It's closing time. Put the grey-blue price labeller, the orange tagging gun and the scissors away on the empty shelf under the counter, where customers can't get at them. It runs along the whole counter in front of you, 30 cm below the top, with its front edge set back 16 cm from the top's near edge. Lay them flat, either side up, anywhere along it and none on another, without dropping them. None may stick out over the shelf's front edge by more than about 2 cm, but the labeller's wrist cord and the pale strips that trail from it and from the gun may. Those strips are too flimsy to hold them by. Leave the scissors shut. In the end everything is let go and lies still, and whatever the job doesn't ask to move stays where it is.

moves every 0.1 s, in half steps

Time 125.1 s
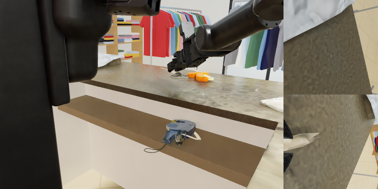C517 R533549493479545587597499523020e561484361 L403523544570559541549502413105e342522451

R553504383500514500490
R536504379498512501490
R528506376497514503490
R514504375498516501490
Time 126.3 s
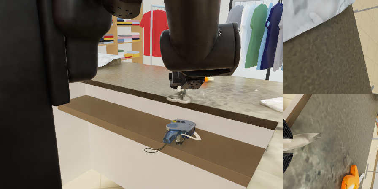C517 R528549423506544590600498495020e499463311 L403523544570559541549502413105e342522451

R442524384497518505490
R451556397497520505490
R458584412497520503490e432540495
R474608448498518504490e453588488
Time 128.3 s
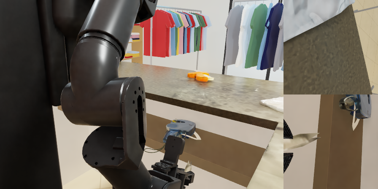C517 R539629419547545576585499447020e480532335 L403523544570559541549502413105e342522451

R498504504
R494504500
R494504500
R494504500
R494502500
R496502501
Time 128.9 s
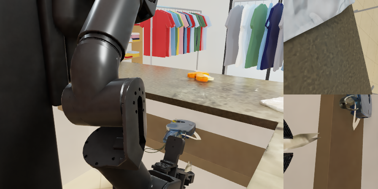C517 R539630419547545576585499447020e480532335 L403523544570559541549502413105e342522451

hold
Re507498496
Re509498495
hold
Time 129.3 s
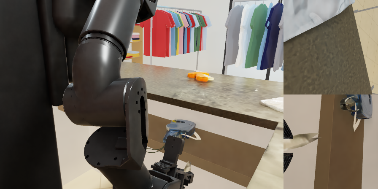C517 R538630419547545576585500448020e481532335 L403523544570559541549502413105e342522451

hold
hold
R509502511
R515504524
R528506545501502502490
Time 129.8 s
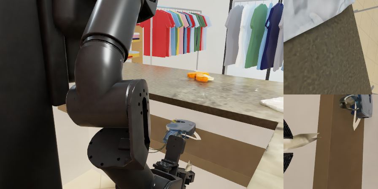C517 R540631422547546575585500447020e482534336 L403523544570559541549502413105e342522451

R535508559
R544506576500504500490
R546506581e540530537
R549500587e547528539
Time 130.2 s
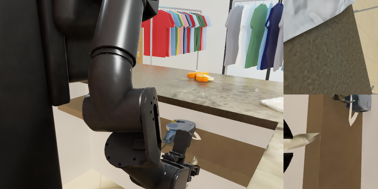C517 R547633433549547574583500445020e486538342 L403523544570559541549502413105e342522451

R552498585
R552498582
R554498581
R552498582501502502490
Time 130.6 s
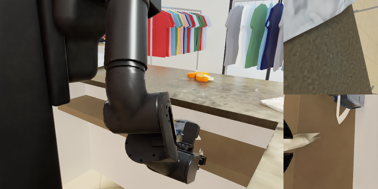C517 R559633451548547574584500445020e495544353 L403523544570559541549502413105e342522451

R552498582
R551496583
R552498582e549514563
R552498582e552510566
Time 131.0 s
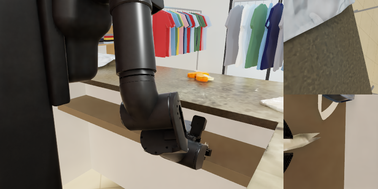C517 R569634467549547574583501444020e502548365 L403523544570559541549502413105e342522451

R554498581
R552496579499500498490
R548498577
R542500567500500500490
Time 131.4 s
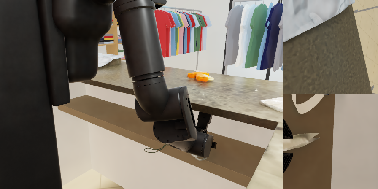C517 R578634481549547573583501444020e509549380 L403523544570559541549502413105e342522451

R537504555
R527512540497500500490
R520518530e530486559
R511518519498500501490e525488544
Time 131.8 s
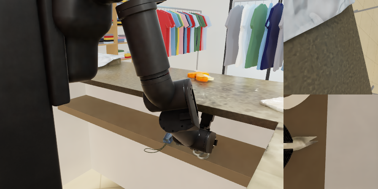C517 R583636489549548573583501444004e514547392 L403523544570559541549502413105e342522451

R508516509496500501492
R503512503496500501540
R497510497496500501540
R495510494498500501540
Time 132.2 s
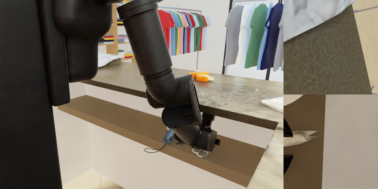C517 R585636491549548573583501444031e516546396 L403523544570559541549502413105e342522451

R493512492498498501523
R496512493497500500511
R496510493
R493510495
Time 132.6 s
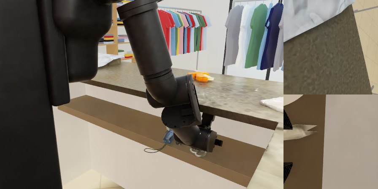C517 R585636491550548573582500443047e516546396 L403523544570559541549502413105e342522451

R493510495
R495510494
R495508494
R495508494
R495508494
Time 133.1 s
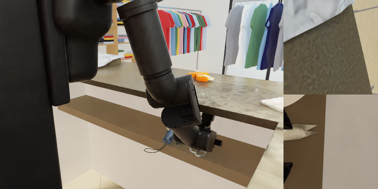C517 R585636491549548573583500444047e516546396 L403523544570559541549502413105e342522451

R498508494
R498508494
R498508494
R498508494
R498508494
R498508494
R498502494
R499496496
R499484496498500501506
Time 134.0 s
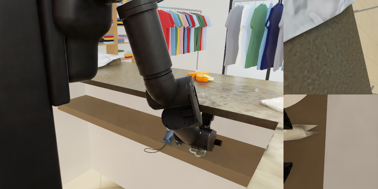C517 R584636490549549572583500444048e515547393 L403523544570559541549502413105e342522451

R499474496500500500506
R495468491503500497515
R491472484506500498513
R494486487504500499509e505498469
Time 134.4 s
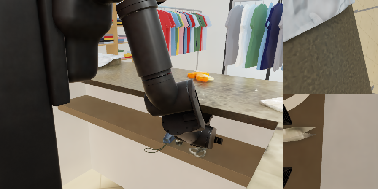C517 R582632488549548573583501444061e515548385 L403523544570559541549502413105e342522451

R502492493e510496487
R503492503
R504492505
R504494502
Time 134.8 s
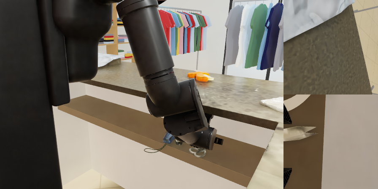C517 R582632487549548573583501444063e516547384 L403523544570559541549502413105e342522451

R505494503
R504496502
R501496502
hold
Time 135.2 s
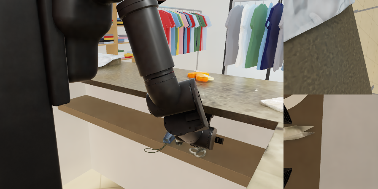C517 R582631488549547573583501444063e516547383 L403523544570559541549502413105e342522451

hold
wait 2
R490502485
R480500470
R463502445502500499500
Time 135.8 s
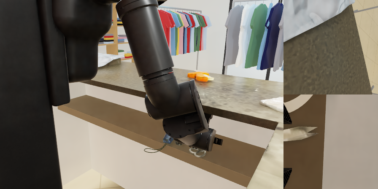C517 R580631484549547573583501444063e514547378 L403523544570559541549502413105e342522451

R451502428
R436506404502500499500
R427504394
R422506385502500499500
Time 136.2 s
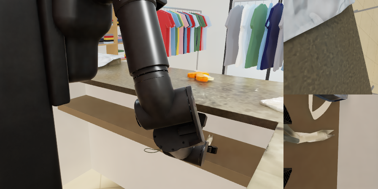C517 R568631466550545574583501444063e508546361 L403523544570559541549502413105e342522451

R423504387
R425504385500502497500
R425502385
R423494387503506497500
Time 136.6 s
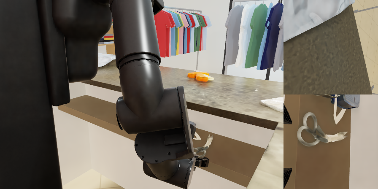C517 R553630444552542574582500442063e499540346 L403523544570559541549502413105e342522451

R429482387506510495500
R431460393509518492500
R437442396512526490500
R444420414512528490500e421458454
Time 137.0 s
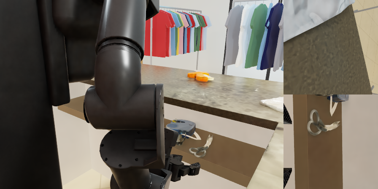C517 R541620423565533568573499431063e488533335 L403523544570559541549502413105e342522451

R452410423509526492500e429446451
R472388443506516498500
R483378456500508503500
R496366477495500507505
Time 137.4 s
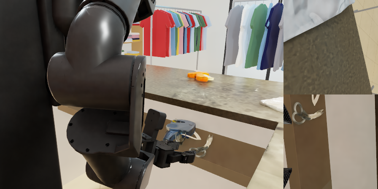C517 R536599413572531562565500424063e482517322 L403523544570559541549502413105e342522451

R499366490492496509505
R506362495491494511506
R505364496491492511500
R504364499491492511505e562348471
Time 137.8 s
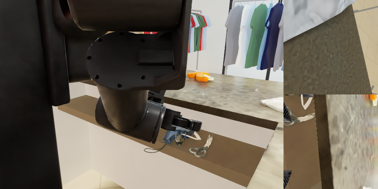C517 R537575411568540561567500426068e492493311 L403523544570559541549502413105e342522451

R504366502491492511500e553338488
R515376527489486509506
R522388553491478508505
R531418592495470504506
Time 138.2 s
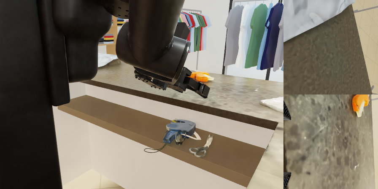C517 R540551418557551565575501433074e505466312 L403523544570559541549502413105e342522451

R541450612497468500500
R547468631502466496506
R548476635503466492500
R551482636503466492506
